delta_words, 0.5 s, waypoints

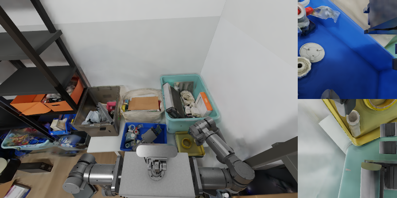R 405 1059 465, 41 89 19, 35 3 -94, 57, tips -59 -59 141, -74 -125 141, -51 -144 139, -6 -90 64. L 4 1126 516, -1 93 36, 43 -32 85, 118, tips -60 52 145, -89 182 129, -68 210 123, -11 105 32. Camera 1214, -2 75 66, 100 3 0

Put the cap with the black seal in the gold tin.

R right 1 down 2 near 1 tipaway 0 open 3t500499500i500500500m500500500r500500500 L left 25 up 7 near 12 tipnear 7 open 4t500500500m500500500r500500500
